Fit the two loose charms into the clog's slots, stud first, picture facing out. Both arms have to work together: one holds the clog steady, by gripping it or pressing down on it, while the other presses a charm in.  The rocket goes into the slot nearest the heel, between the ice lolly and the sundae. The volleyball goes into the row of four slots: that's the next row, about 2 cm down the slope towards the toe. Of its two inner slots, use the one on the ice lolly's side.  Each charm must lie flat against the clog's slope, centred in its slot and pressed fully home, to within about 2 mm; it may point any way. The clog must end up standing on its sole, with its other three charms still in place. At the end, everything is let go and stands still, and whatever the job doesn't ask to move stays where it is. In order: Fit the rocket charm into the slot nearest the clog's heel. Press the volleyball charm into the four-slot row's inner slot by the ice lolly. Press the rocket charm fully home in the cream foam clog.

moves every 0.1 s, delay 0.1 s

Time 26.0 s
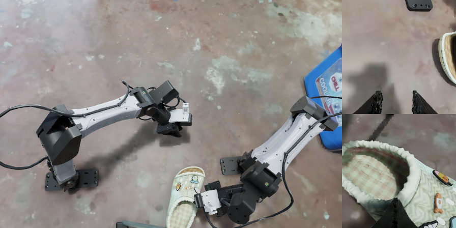C569 R529695242426565484477498597000 L517697307560574468482474405031

L478512546518524479500
L486517533515520482500
L497519514510514489500
L505520501506509494500
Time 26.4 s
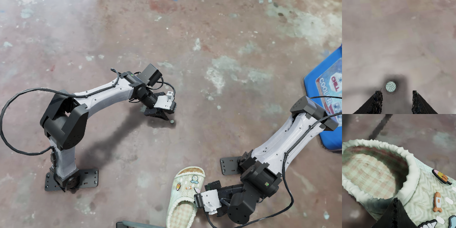C569 R530695242426566484477497597000 L508705324563571470464492407031

R499498499 L507511497504506495500
R499498499 L506506497502504496500
L505502498501503496500
L504501499501502496500
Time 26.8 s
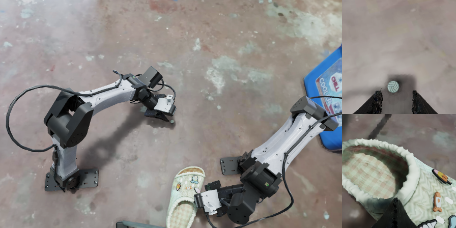C569 R530695242427566485477497597000 L509708324564571469460496409031

L503502499500502497500
L503501498500502497500
L503500499500502497500
L503500499500502497500
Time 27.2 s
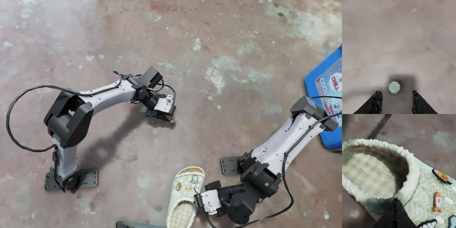C569 R530695242427566485477497597000 L509708324564571470460497409031

L503500498500502497500
L503501498500502497500
L502501498500502498500
L502500498499502498500
L502500498499502498500
L502501498499502498500
L505508498500501499500
L507516499
L510522498
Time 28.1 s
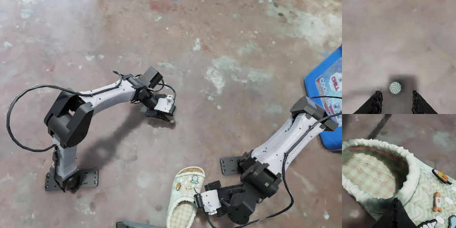C569 R530695242427566485477497597000 L510709324564571470459498409031

L510525497
L508519498
L508512500
L506507501
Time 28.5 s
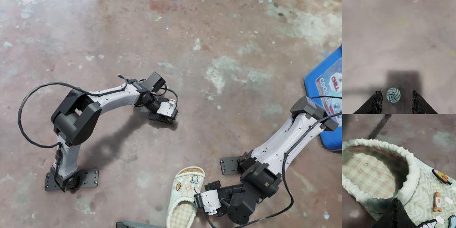C569 R530695242427566485477497597000 L511716323563571469458498409031

L505505501500500498500
L503505500
L502504499
L502504499
